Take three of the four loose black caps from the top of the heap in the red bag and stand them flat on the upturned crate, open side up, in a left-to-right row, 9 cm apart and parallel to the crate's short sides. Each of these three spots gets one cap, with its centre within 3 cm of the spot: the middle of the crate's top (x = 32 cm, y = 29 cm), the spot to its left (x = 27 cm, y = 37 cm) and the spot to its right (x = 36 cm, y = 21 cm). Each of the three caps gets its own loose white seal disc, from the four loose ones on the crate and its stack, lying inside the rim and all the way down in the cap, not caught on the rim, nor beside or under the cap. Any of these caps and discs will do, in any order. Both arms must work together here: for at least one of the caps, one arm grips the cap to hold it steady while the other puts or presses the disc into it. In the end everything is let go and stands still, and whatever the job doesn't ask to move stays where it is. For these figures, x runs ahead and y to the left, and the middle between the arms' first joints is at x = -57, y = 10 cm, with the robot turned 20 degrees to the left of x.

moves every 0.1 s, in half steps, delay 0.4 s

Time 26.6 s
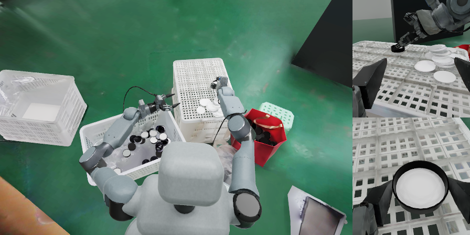C557 R579783511502557582600499498063e580707364 L508757452591500542542500409077e405743337

R502502500498502500514
R502502500498502500512
R500484498500500500509
R498460498
R510424483500500500500
R513404464496498501500
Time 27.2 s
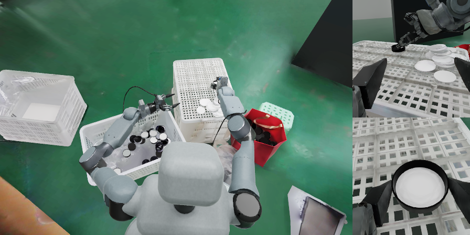C557 R579785510503558581600499497072e582705363 L508758452591500542542501409077e405743337

R539428428486492500500
R558468402478486499500
R580500385473486497500
R580500387476488499500
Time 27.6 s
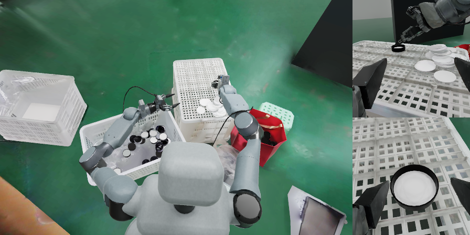C557 R583773506503559581600498497073e591694360 L508758452591500542542501409077e405743337

R576498389476488499500e578454435
R580498389475488497500
R581496393477488497500
R583496392477488497500
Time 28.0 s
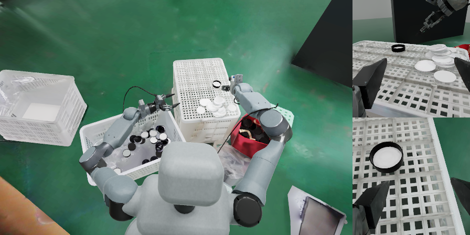C557 R597770485497572570600498506073e610678350 L508757452591500542542501409077e405743337

R585514394475490497500
R585530398478490499500e520474467
R574568416482492498500e507496491
R571594430483494496500
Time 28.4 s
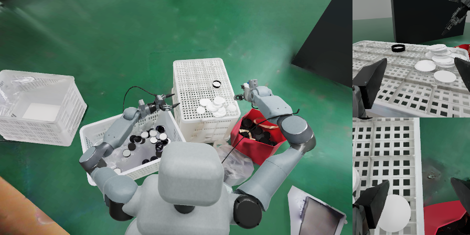C557 R614771462493583555599497516073e622671338 L508757452591500542542501409077e405743337

R551620447486496498500
R546628464492498497500
R533630475494498497500
R524628483
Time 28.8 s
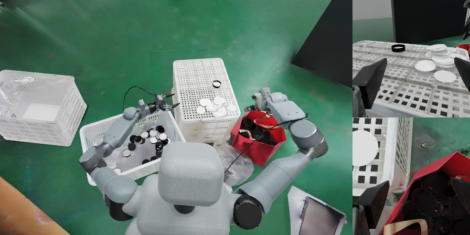C557 R628784444490590542597499524073e625671334 L508757452591500542542501409077e405743337

R513604494498500500500
R508586499
R507552509
R505532507
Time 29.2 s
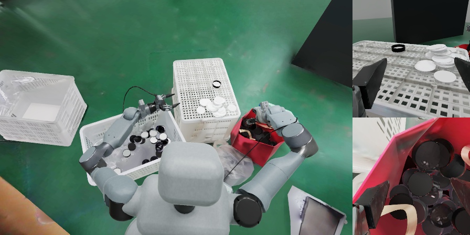C557 R634810437491592538597499525073e624683339 L508757452591500542542501409077e405743337

R503508510
R499498510
R499494510
R499494508
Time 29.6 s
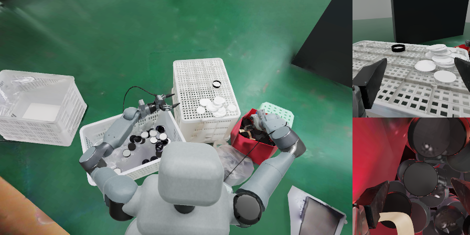C557 R635824436491593537597500525073e622694343 L508757452591500542542501409077e405743337

R499494506
R499494506
R499496506
R499496504
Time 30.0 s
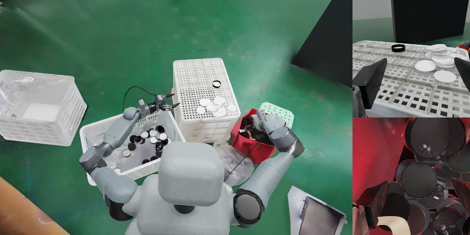C557 R635824436491592537597500525073e621695343 L508757452591500542542501409077e405743337

hold
hold
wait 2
R500516500
R502532500
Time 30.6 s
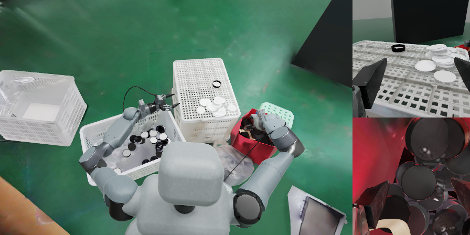C557 R635824437491592537597500525073e621695343 L508757452591500542542501409077e405743337

R500556498
R502568498
R504564497
R506552499
R506530503
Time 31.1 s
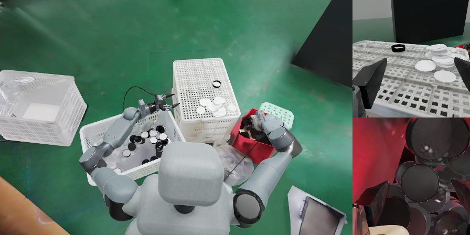C557 R635829437490592538597500525073e620700344 L508757452591500542542501409077e405743337

R504520503
R504508503
hold
hold
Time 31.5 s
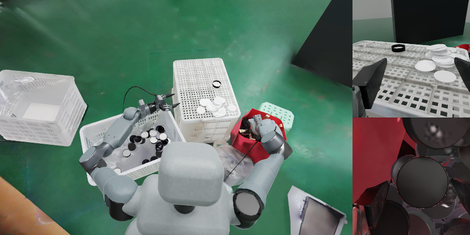C557 R635840437491592537597500525073e616709346 L508757452591500542542501409077e405743337

hold
hold
hold
hold
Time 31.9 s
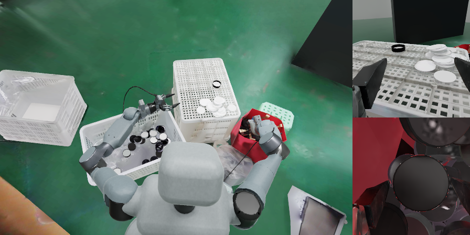C557 R635841437491592537597500525073e615712346 L508757452591500542542501409077e405743337

R500500500500498500478 L506498497494498497524
R500500500500498500478 L514498496487498496524
R502500498500500498484 L531496488474500487518
R502500498500500498491 L545492486463500479506
R501482494500500500491 L560492480456500475500
R503464490500500500491 L564492479454500474500
R503416492e529404490 L564490479452500472500
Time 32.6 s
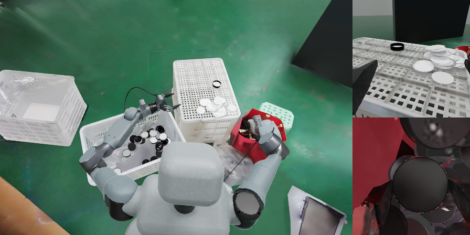C557 R635841437491592538597499525062e616711346 L510757451590500544543489411100e406744336

R497382490e534378481 L564490478450498472500
R497354496 L564488478452498472500e540544485
R494350497 L566488477452500472500e546546484
R482348500504498503490 L564490479452500472500
